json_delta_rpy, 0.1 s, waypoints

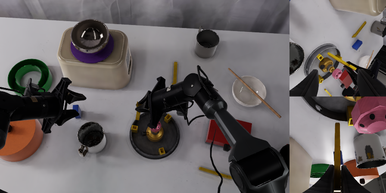R 379 43 128, 2 68 -73, -99 12 8, 8. L 338 219 209, 41 -58 -71, 62 -39 68, 47. Camera 5 6 981, 43 3 -90, 7 -100 0

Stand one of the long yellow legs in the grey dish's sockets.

{"right": {"position": {"x": -20.4, "y": 5.6, "z": 4.8}, "rotation": {"roll": 2.4, "pitch": 2.3, "yaw": -0.1}, "grip": 0.00}, "left": {"position": {"x": 0.0, "y": -0.2, "z": 0.1}, "rotation": {"roll": 0.1, "pitch": -0.1, "yaw": 0.3}}}
